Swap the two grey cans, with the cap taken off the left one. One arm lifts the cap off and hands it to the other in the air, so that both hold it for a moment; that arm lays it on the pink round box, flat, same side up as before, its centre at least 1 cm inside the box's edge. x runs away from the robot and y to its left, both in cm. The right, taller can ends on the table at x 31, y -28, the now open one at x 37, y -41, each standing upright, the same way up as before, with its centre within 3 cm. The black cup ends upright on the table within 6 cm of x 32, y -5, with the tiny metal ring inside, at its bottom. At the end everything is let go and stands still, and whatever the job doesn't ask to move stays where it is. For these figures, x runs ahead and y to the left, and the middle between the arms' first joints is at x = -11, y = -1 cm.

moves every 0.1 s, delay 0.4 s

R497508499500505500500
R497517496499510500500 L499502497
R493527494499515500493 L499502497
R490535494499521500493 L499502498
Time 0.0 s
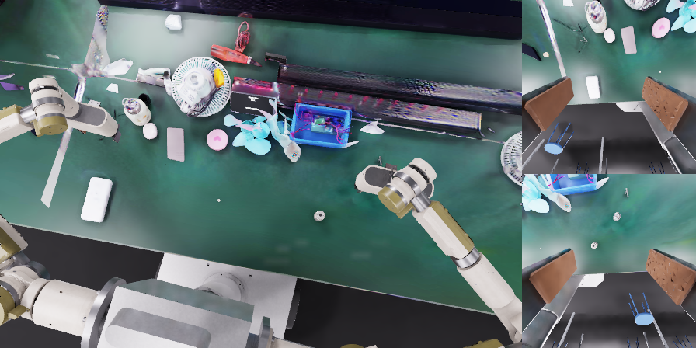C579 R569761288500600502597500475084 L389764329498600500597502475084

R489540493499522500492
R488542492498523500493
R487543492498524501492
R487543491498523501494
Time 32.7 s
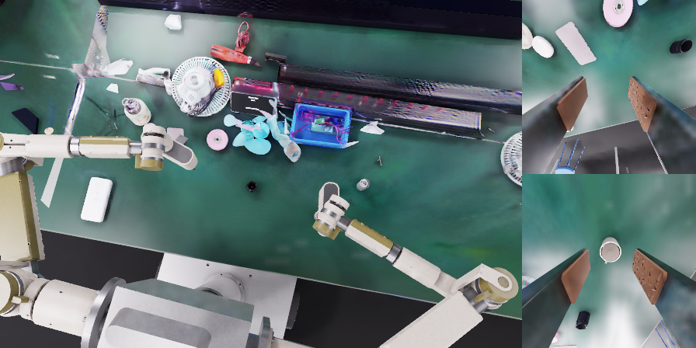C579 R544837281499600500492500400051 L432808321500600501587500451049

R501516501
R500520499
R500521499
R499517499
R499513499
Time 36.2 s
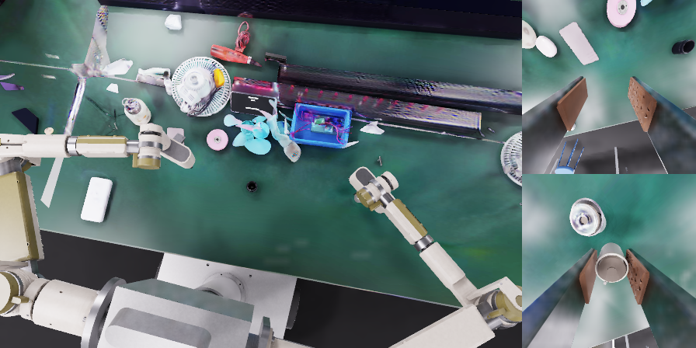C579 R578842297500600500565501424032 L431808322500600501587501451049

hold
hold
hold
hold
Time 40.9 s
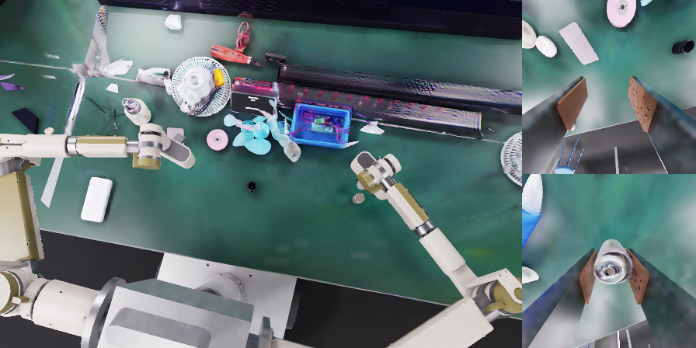C579 R575830304500600501564501423032 L431808322500600501587501451049

R464510484
R478521491
R489529495
R498533498
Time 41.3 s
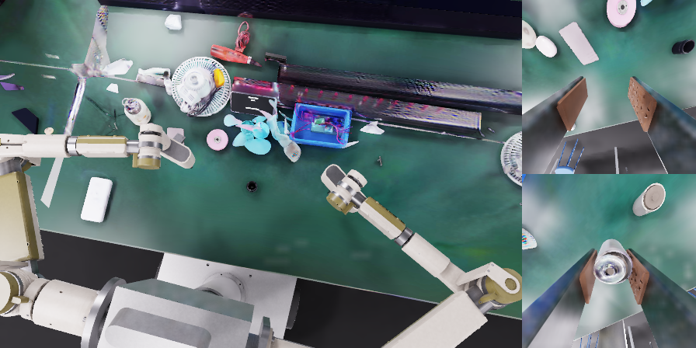C579 R552830295500600500564501423032 L431808322500600501587501451049

R499527498
R499521498
R499513499
R500508499
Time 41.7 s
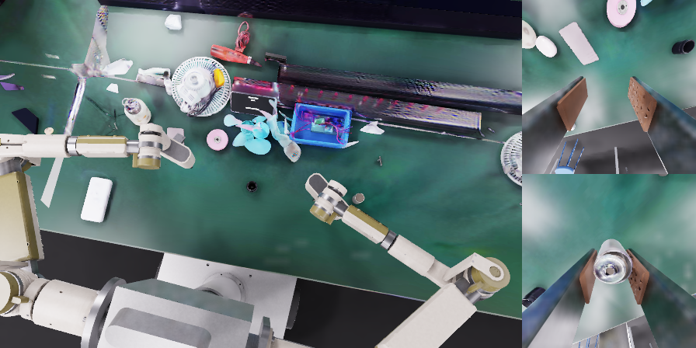C579 R544839291500600501565501424032 L431808322500600501587501451049

R500504499
hold
hold
hold
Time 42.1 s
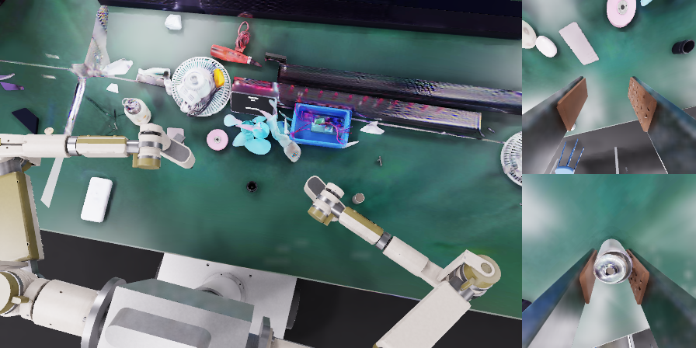C579 R543847291500600500565500424032 L431808322500600501587501451049

R500500501500500500523
R500500500500500500523
R500499500500500500507
hold
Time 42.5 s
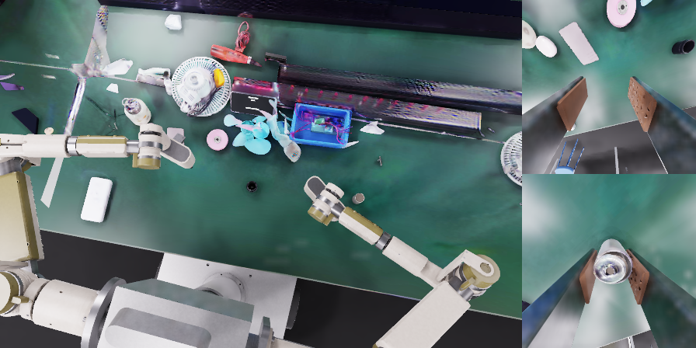C579 R544847291500600500565500424032 L431808322500600501587501451049

hold
hold
hold
hold
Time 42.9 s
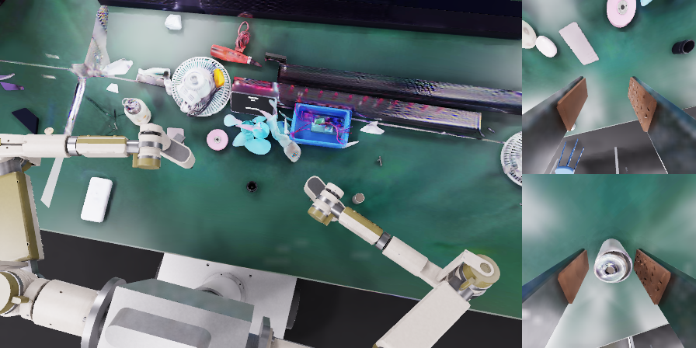C579 R543847291500600500565500424054 L431808322500600501587501451049

R500488500
R500475500
R503460502
R506449502
R521450504
R535454506
R535464504
R531471505
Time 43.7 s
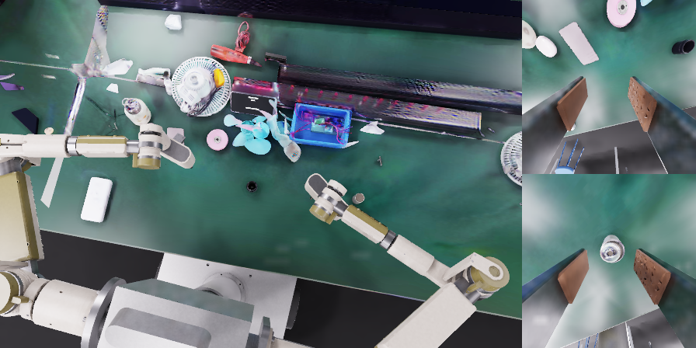C579 R543835291499600500565500424054 L431808322500600501587501451049

R517485503
R505496501
hold
hold
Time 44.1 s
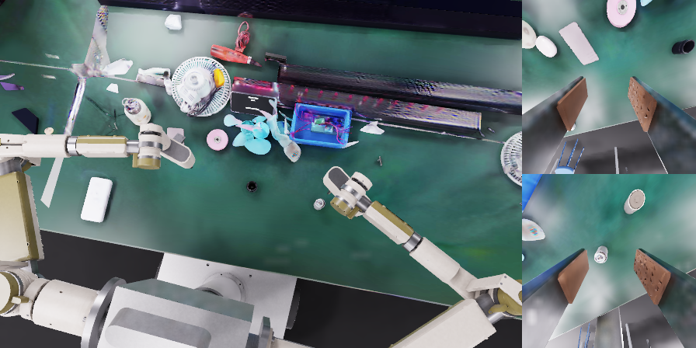C579 R556817292499600500565501424054 L431808322500600501587501451049

hold
hold
hold
hold
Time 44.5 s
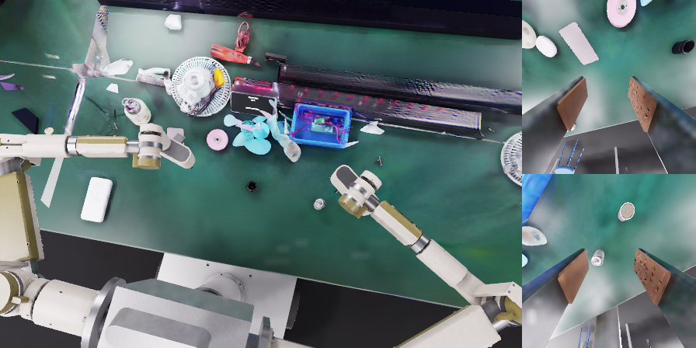C579 R559815292500600501565501424054 L431808322500600501587501451049

hold
hold
hold
hold
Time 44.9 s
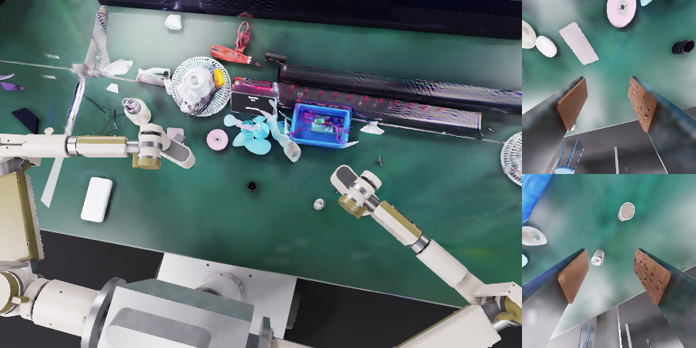C579 R559815292500600501565501424054 L431808322500600501587501451049

hold
hold
hold
hold
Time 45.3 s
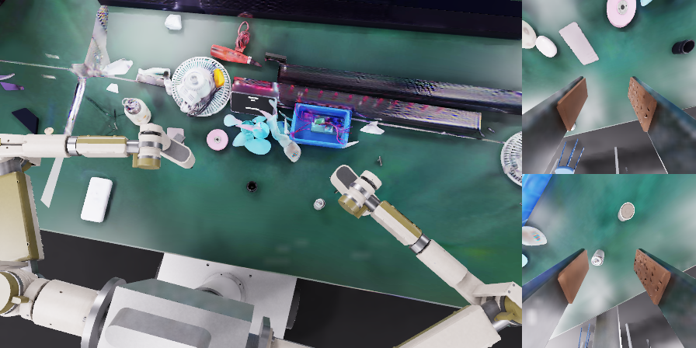C579 R559815292500600501565501424054 L431808322500600501587501451049

done
